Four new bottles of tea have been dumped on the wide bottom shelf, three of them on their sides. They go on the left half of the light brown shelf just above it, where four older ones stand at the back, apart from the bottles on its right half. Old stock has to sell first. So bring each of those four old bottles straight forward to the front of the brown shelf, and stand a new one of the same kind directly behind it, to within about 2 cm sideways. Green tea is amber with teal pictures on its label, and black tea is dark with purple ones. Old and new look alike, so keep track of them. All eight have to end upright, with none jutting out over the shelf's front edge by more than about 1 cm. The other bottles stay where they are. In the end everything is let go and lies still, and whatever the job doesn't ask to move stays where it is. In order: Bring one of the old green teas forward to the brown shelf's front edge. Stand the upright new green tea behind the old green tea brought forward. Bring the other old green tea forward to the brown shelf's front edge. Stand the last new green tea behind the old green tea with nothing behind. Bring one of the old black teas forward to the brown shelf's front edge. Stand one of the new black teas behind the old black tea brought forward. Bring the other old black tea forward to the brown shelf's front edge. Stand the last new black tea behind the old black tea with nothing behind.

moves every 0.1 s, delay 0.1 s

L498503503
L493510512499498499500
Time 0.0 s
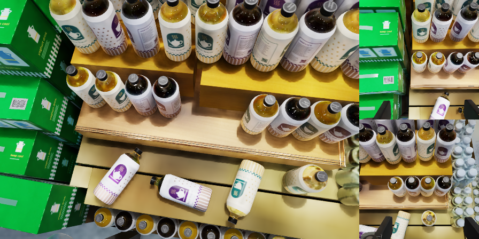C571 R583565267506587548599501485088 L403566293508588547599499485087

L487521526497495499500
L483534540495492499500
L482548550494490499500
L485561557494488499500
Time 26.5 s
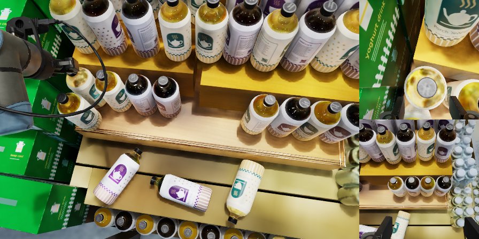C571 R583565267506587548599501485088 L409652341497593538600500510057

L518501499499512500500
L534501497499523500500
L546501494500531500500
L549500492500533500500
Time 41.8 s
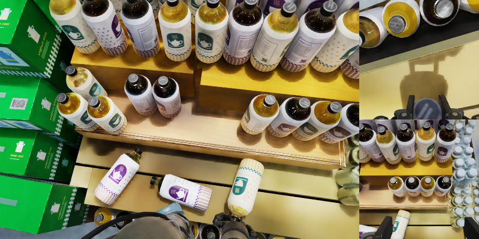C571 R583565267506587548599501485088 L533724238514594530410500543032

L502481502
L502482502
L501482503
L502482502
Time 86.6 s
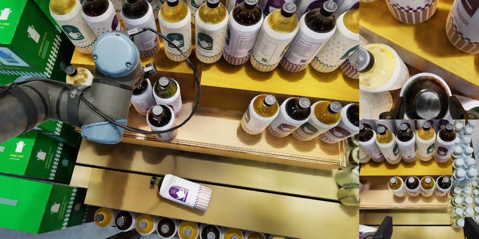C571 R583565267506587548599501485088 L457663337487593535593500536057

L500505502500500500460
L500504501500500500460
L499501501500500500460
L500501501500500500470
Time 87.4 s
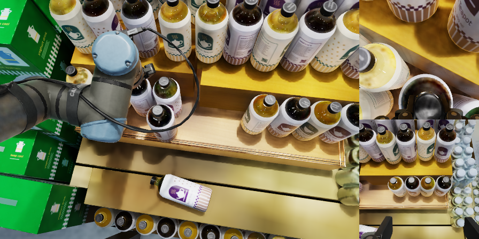C571 R583565267506587548599501485088 L457661337487593534593500536030

L500492500
L501498501
L501498501
hold
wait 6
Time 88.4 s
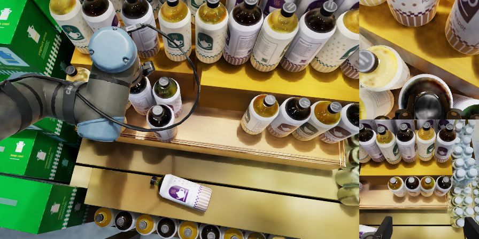C571 R583565267506587548599501485088 L457659337487593535593500536030

L499501494
L498501488
L497502483
L497502484
L497502484
L498501487
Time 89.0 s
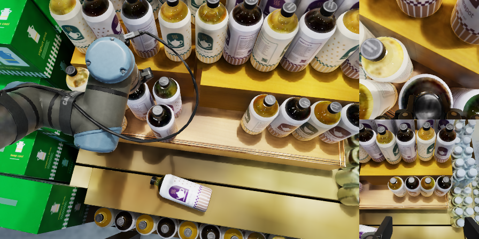C571 R583565267506587548599501485088 L456660331487593534593500536030

L498501487
L498502486
L498502483
L498502484
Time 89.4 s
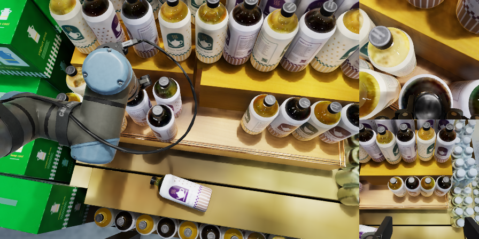C571 R583565267506587548599501485088 L455660326487593534593500536030

L498502484
L498502487
L498503487
L498505487
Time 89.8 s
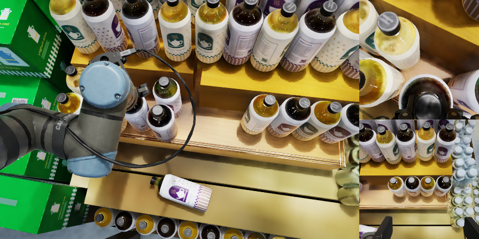C571 R583565267506587548599501485088 L455661321487593535593500536030

L498506484
L498506485
L498505491
L499505496
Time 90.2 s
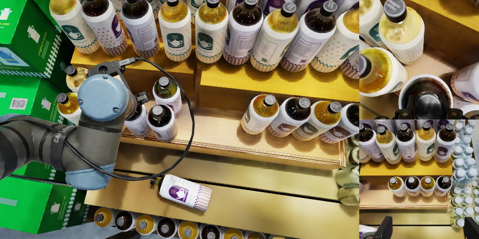C571 R583565267506587548599501485088 L454663316487593535593500536030

L500504500
L500505499
L500503499500500501528
L500501498500500501528
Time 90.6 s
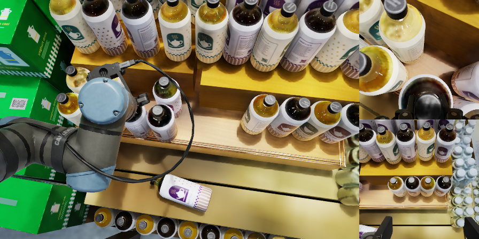C571 R583565267506587548599501485088 L454663316487593535593500536030

L501495496500500500528
L501490494500500500521
L502487492499500500509
L502487492
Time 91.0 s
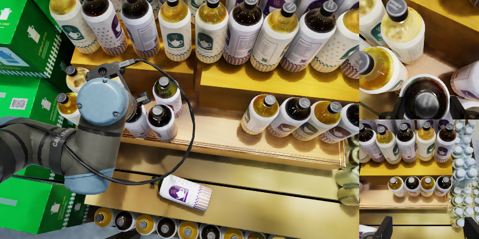C571 R583565267506587548599501485088 L454660315486592536593500536058

L502487493
L503487493
L502487493
L502487493
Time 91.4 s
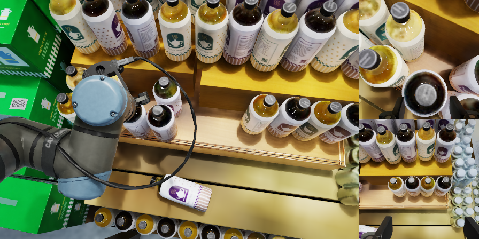C571 R583565267506587548599501485088 L455654312486593535593500536058

L501492496
L501498498
L500502499
L500503499
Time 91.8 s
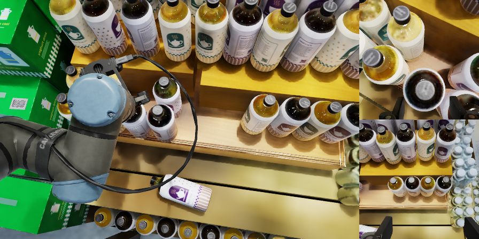C571 R583565267506587548599501485088 L456652312486593535593500536058

L500503499
L500502499
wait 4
L500512492499499498500
L501541473497495495500
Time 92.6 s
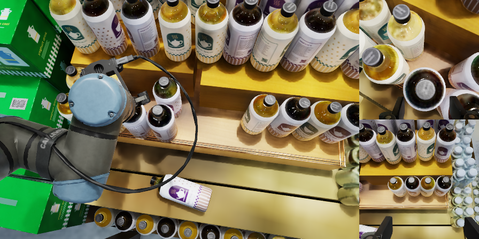C571 R583565267506587548599501485088 L456653311487593534593500536058

L501571447494489492500
L500584426491485490500
L498573423491486491500
L498548442493490494500
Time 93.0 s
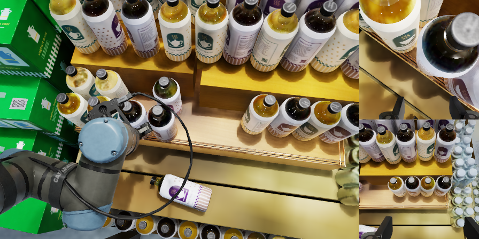C571 R583565267506587548599501485088 L455680288493597524586494550058

L499521472497495497500
L500505493
hold
hold
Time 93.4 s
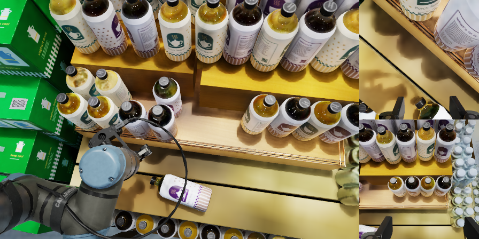C571 R583565267506587548599501485088 L455685281494598521584494554058

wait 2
L500508498497497498500
L500530493491487491500
L502555486483475483500
L505568481477464476500
